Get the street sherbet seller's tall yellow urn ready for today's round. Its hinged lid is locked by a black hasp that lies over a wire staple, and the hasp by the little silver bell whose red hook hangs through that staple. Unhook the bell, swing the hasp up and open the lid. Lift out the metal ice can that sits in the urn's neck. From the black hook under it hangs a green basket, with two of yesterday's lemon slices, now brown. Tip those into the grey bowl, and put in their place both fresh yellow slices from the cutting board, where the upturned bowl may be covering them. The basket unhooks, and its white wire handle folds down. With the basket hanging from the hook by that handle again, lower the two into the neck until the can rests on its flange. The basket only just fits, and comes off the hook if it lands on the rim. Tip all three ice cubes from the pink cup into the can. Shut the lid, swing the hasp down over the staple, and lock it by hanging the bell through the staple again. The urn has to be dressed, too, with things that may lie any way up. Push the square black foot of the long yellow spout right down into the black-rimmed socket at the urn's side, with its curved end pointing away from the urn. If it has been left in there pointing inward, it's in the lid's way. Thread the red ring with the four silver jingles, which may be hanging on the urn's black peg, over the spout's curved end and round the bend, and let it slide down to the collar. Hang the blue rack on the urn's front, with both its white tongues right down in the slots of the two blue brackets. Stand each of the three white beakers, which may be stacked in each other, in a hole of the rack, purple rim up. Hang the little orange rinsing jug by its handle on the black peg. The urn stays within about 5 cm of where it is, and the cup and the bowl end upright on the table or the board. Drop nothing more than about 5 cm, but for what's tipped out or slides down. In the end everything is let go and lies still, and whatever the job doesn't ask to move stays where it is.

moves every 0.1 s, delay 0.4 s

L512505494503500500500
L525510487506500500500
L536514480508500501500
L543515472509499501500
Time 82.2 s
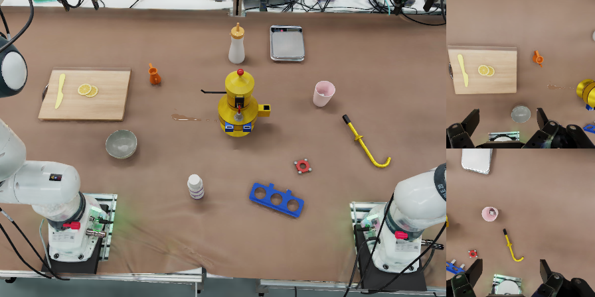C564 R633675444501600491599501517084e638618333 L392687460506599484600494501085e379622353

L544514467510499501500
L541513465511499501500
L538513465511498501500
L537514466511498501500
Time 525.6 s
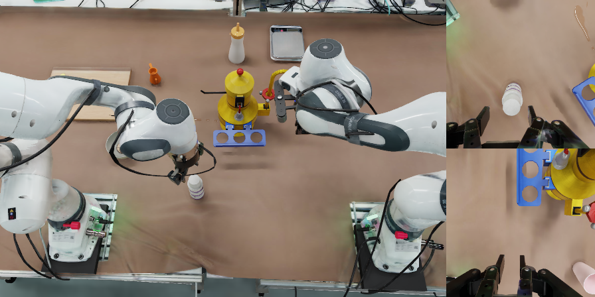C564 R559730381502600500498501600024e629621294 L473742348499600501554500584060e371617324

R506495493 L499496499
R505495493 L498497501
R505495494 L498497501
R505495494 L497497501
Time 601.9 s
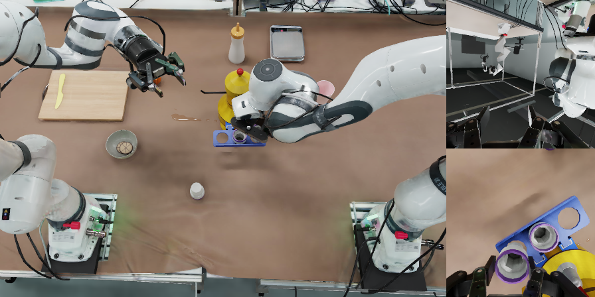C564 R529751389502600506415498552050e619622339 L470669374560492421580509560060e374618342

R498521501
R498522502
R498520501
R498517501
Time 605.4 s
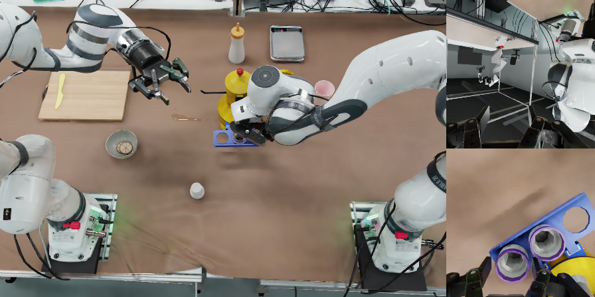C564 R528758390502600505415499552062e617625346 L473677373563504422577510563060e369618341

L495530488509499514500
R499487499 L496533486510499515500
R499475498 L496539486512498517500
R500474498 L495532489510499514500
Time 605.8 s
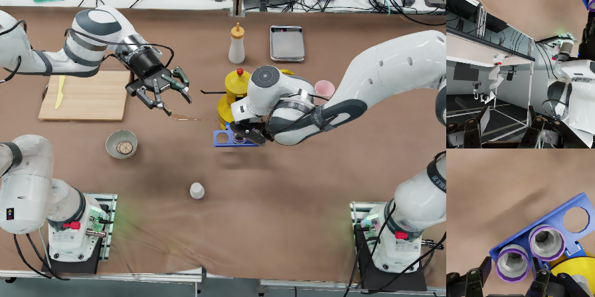C564 R528758390502600505415499552062e617625346 L473686370563522425574510566060e361619338

R503466498 L495534487511498515500
R506462497 L494539487513498517500
R506468497 L494532490510498514500e496500485
R507477498 L495535488511498515500e499499484
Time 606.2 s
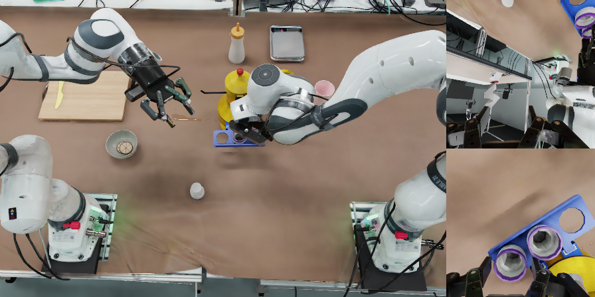C564 R527756389501600505415498553062e617624345 L474696366561539431571512569060e357619335

R507488498 L494540488513498517500
R506495498 L493533491510498515500
R506498498 L494536489511498516500
R506498498 L494539488512498517500
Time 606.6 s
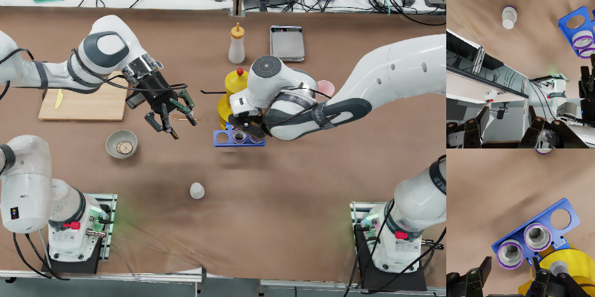C564 R526748389500600505415497553062e619622339 L475705363557554438568511572060e355620331

R506498498 L493532491510498514500
R506498497 L494536489511498516500
R505498498 L494540489513497517500
R504497498 L494533492510498515500
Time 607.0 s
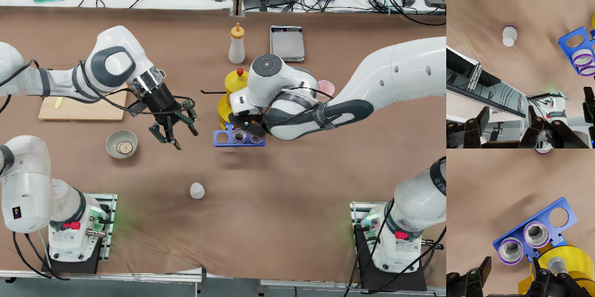C564 R526746390500600506416497553062e619621337 L476716360550569447565510575060e356619328

R503497498 L495537490511498516500
R503497498 L495543491512498518500
R503497499 L495537495510498516500
R503497499 L497544493511498517500
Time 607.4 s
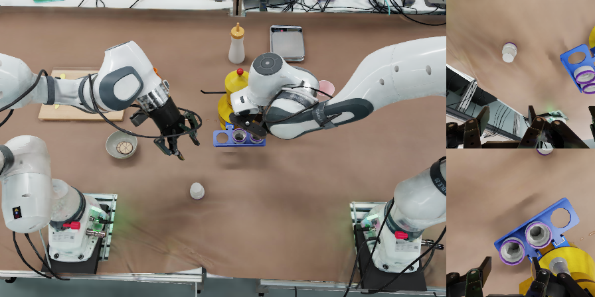C564 R527746389501600505415498553062e619621337 L476725356542581459562508578060e358619325

R503497499 L498549494512498519500
R503497499 L497542497510498517500
R503497499 L498543495510498517500
R503497499 L498542497510498517500
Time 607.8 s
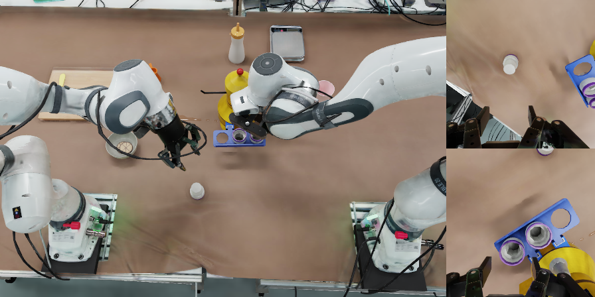C564 R527746389501600505415498553062e619621337 L476733352533590470559505581060e361618323

R503498499 L499541497510498517500
R503499500 L499533499507498513500
R503501500 L500530499505499512500
R502501500 L500526501505499511500
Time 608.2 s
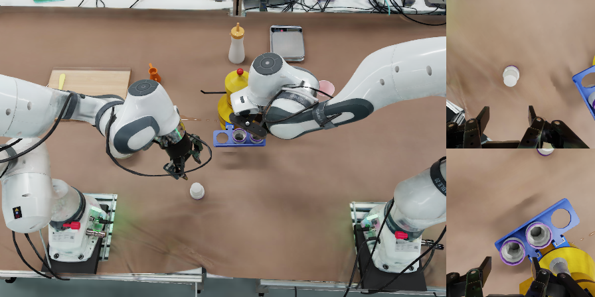C564 R527746389501600505415498553062e619621336 L476743349522596483556502583060e368617322

R502502499 L501524502505499511500
R502501499 L502523501504499510500
R502501499 L503522501503499509500
R501501499 L502522502503499509500
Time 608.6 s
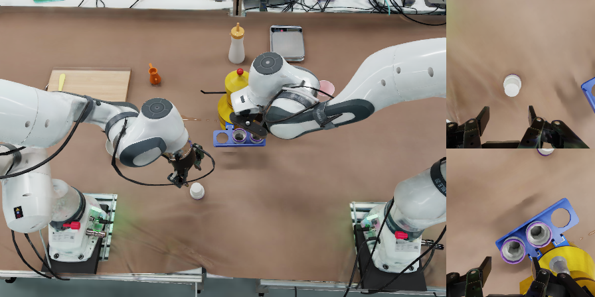C564 R527745389501600505415498553062e619621336 L476750347513599492554500584060e375616322

R502501499 L502521502503499508500
R502501500 L502521502503499508500
R502501500 L501519502502499508500
R502501500 L501516503501499507500
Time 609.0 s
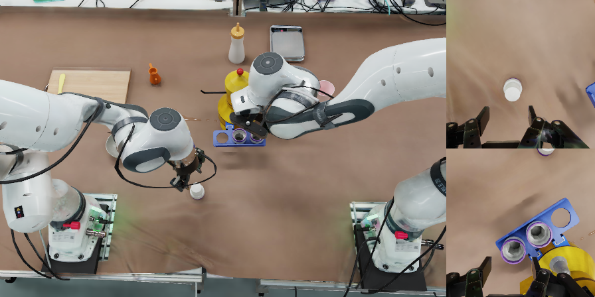C564 R527745389501600505415498553062e619621336 L476754346508600497554499584060e379616322

R502501499 L501514504500499506500
R501501499 L500512504500500505500
L499511504500500505500
L499511504500500505500
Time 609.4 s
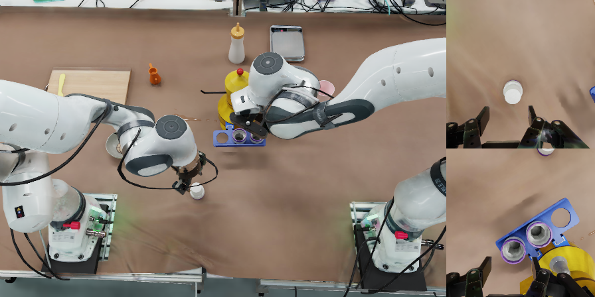C564 R527745389501600505415498553062e619621336 L476756346505600500553498585060e383617322

L499511504500500505500
L499511504500500505500
L499511504500500505500
L499511504500500505500
L499510503500500505500
L500508501500500504500
L500505500
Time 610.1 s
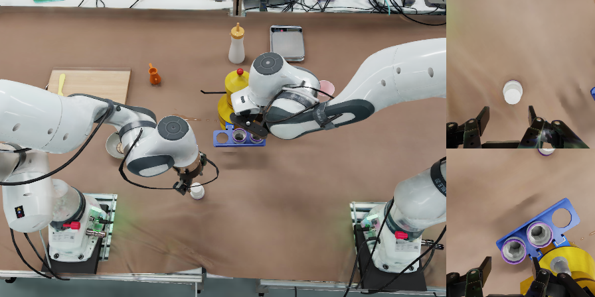C564 R528745389501600505415498552062e619621335 L476757346504600500553498585060e384617323

hold
hold
L498499500
L498498500
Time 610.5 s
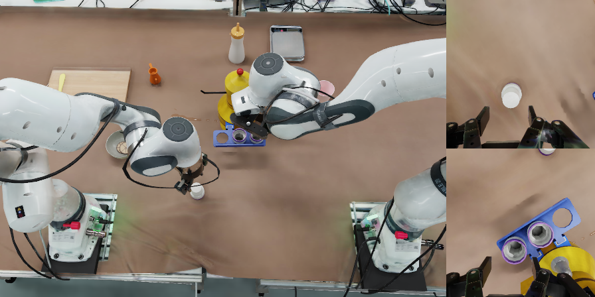C564 R528745389501600505415499552062e619621335 L476759347501600501553499585060e387617324

L498498500
L498498499
L498499499
L497499499
L497499499
L497499500
L497499500
L497499500
L497499499
L498512499
L499522499
L499529499
L500532499
L500529499
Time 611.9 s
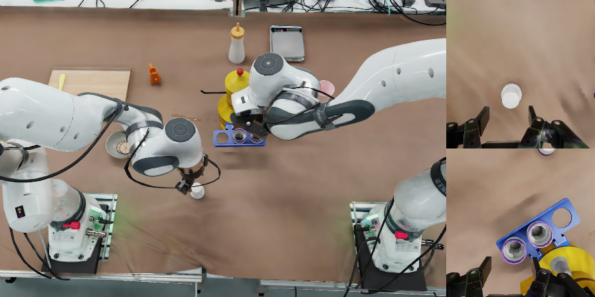C564 R528745389501600505415498552062e619621335 L477760347500600501553499585060e389617324

L500524499
L500518500
L501513500
L501510500
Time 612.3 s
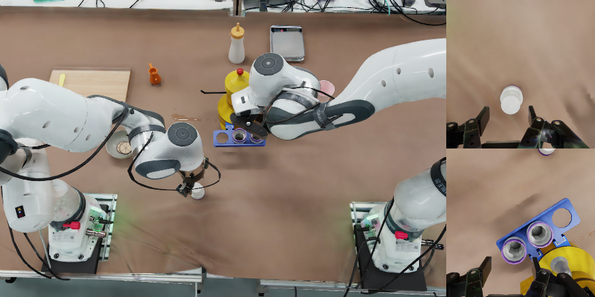C564 R528745389501600505415498552062e619621335 L476767346499600500553500585060e394618326

L501509500
L501509500
L501510500
L501509501
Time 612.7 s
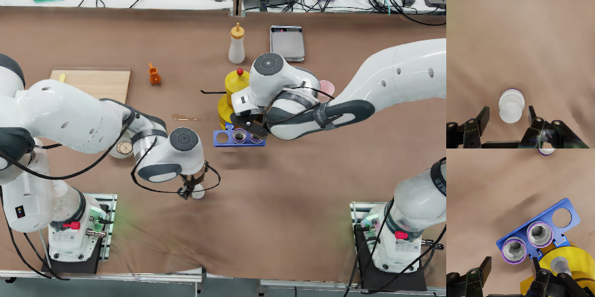C564 R528745389501600505415498552062e619621335 L476772346499600500553501585060e400620328

L501506501
L501504501
L502502501
L502501501
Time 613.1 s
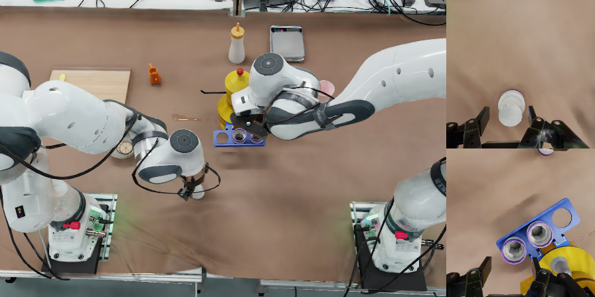C564 R528745389501600505415498552062e619621335 L476775346499600500553500585060e402621329

hold
hold
L501501501500500499460
L500501501500500499460
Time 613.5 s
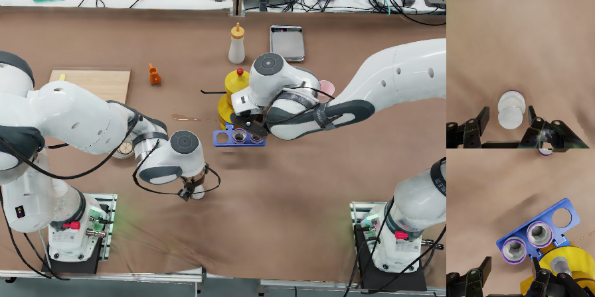C564 R528745389501600505415498552062e619621335 L476776346499600500553501585060e403621329

L500501500500500499460
L499501500500500499460
L499501500500500500463
L499501500500500500463
L499501500500500500463
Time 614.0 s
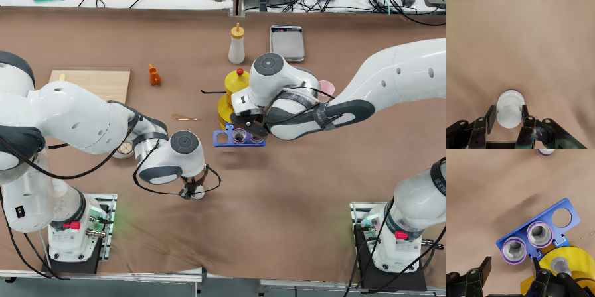C564 R528745389501600505415498552062e619621335 L477776346499600500553500585039e403621329

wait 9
R494495497508497501500
R488489493515494502500
R485484490522492502500
R485479487526491502500
R487476488528491502500
